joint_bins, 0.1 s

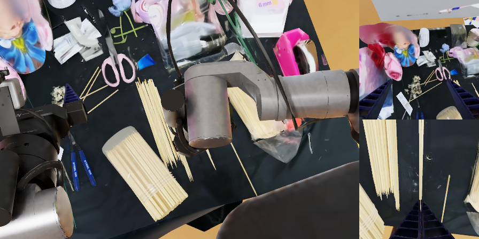R joints -57 -27 66 -94 -55 88 -22, 281 -45 40, -1 0 -100, 10 -100 0, 4. L joints -8 8 8 -138 15 84 92, 437 216 244, 80 -13 -58, -15 -99 3, 103. Camera 155 60 1009, 20 -7 -98, -35 -94 0

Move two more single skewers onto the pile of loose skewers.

129 128 128 128 128 128 128 0 128 128 128 128 128 128 128 255
